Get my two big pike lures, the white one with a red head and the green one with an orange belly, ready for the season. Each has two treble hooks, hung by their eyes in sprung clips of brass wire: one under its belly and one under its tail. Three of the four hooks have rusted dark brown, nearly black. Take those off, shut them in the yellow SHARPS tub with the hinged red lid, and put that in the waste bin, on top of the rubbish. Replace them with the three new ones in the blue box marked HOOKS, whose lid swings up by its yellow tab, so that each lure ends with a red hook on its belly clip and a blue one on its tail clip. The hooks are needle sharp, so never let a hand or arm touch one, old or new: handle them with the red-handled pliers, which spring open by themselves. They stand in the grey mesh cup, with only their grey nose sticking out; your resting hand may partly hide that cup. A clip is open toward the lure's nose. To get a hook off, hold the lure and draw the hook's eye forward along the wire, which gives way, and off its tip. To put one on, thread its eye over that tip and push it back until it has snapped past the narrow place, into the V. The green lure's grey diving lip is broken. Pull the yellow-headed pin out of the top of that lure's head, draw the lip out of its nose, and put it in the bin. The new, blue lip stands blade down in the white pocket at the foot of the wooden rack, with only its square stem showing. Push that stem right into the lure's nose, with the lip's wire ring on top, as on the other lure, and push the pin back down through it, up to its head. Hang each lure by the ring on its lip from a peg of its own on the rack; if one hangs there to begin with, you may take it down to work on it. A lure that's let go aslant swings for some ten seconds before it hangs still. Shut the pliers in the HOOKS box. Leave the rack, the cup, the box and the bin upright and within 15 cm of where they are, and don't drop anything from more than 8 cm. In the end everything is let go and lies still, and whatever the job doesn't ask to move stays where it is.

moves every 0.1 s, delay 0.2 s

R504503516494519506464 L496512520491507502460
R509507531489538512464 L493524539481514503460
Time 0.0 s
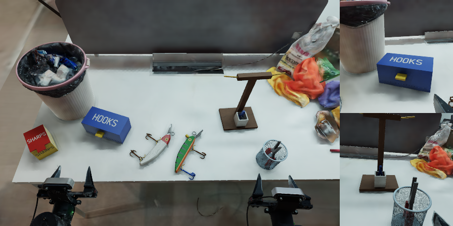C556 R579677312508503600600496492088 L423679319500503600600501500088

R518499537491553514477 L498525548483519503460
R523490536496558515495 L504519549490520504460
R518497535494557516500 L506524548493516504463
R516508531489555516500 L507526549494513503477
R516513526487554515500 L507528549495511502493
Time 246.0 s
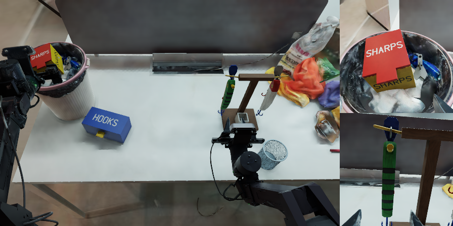C556 R556674362502493600600500498044 L392636385478537590597500523087

hold
hold
hold
hold
hold
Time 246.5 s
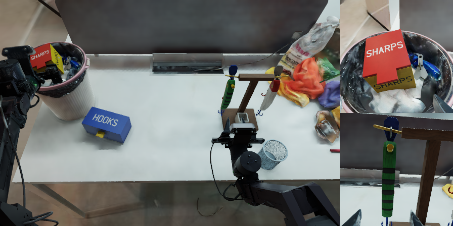C556 R556674362502493600600500498044 L392636385478537590597500524087

done
